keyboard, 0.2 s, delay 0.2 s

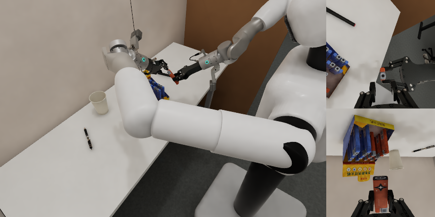R 53 555 712, -83 56 9, -17 -9 -98, 24. L -5 500 695, 56 64 53, 79 -61 -9, 29. Camera 750, -1 74 67, 100 1 0

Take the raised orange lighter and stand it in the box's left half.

R> x24 L> d8 f9 w6
